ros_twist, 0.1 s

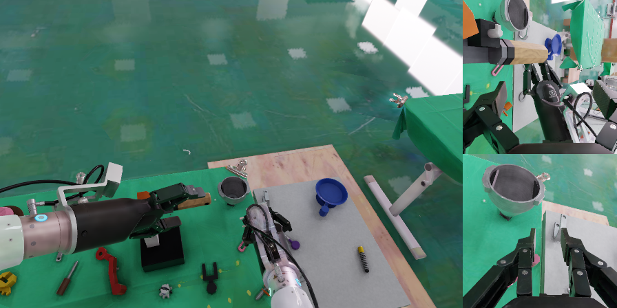R 569 -250 96, 86 -13 -49, 3 -95 32, 31. L 524 -69 244, 33 -80 -50, 7 -51 86, 96. Camera 220 -48 763, 63 -19 -75, -20 -98 7

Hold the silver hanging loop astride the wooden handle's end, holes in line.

right_twist: {linear: {x: 0.024, y: -0.077, z: -0.041}, angular: {x: 0.51, y: 0.22, z: -0.31}}
right_gripper: {position: 0.029}
left_twist: {linear: {x: 0.000, y: 0.000, z: 0.000}, angular: {x: 0.00, y: 0.00, z: 0.00}}
left_gripper: {position: 0.096}
